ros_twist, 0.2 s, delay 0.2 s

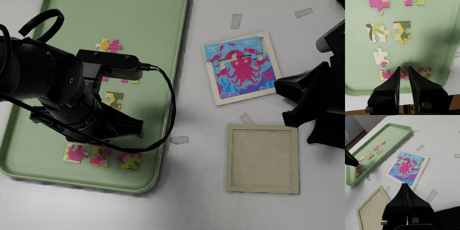R 311 -55 34, 34 74 -58, 69 -62 -38, 0. L 228 220 27, 0 1 -100, -13 -99 -1, 16. Camera 1 0 709, 36 15 -92, 6 -99 -14

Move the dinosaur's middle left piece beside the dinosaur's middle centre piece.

right_twist: {linear: {x: 0.000, y: 0.000, z: 0.000}, angular: {x: 0.00, y: 0.00, z: 0.00}}
right_gripper: {position: 0.000}
left_twist: {linear: {x: -0.016, y: 0.006, z: -0.027}, angular: {x: 0.02, y: 0.09, z: 0.00}}
left_gripper: {position: 0.015}
